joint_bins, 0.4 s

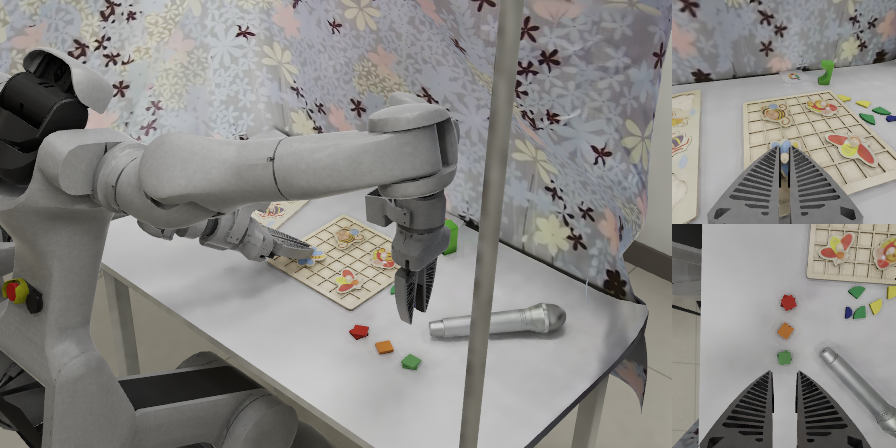R joints 69 -64 -152 -126 30 -41 57, 407 -297 122, 0 0 -100, 100 7 0, 31. L joints 85 22 26 -137 -35 54 37, 491 42 31, 79 -20 -57, -25 -97 0, 11. Camera -683 -1147 1235, 60 57 -57, 69 -73 0

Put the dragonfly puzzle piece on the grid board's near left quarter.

128 128 128 128 128 128 128 65 128 128 129 129 129 127 128 0
